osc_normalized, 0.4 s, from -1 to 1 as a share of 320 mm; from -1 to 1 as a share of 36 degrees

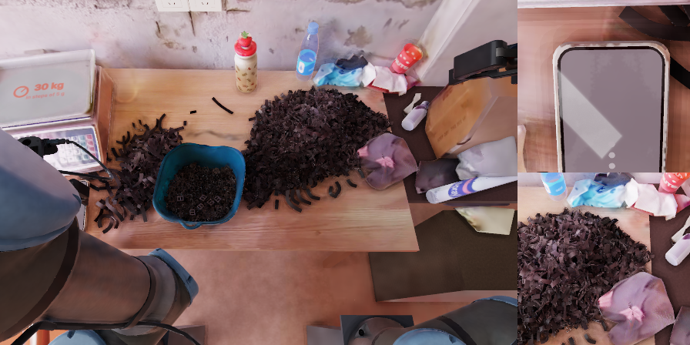R 384 -321 433, 48 2 -88, 3 -100 0, 87. L 329 475 40, -1 0 -100, 18 -98 0, 88. Camera 75 1 750, 44 -1 -90, 0 -100 1

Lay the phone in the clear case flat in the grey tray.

[0.000, 0.000, 0.000, 0.000, 0.000, 0.000, -1.00, 0.008, 0.009, -0.026, 0.000, 0.000, 0.000, -1.00]
